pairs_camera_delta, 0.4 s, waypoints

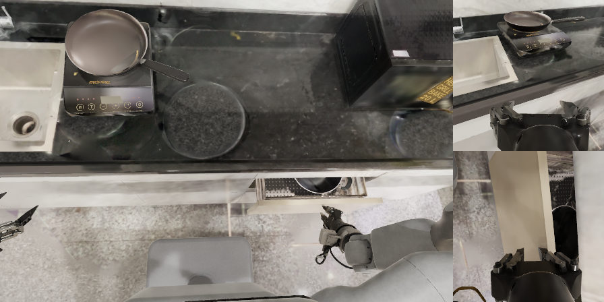R 356 219 1059, -4 -20 98, 13 -97 -19, 27. L -511 123 710, 24 -49 84, 94 34 -7, 88. Camera 846, 9 -33 -94

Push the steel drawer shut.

R: position x=+0 y=-31 z=+8 rotation rx=+2.0 ry=-0.8 rz=-1.8 grip=+1
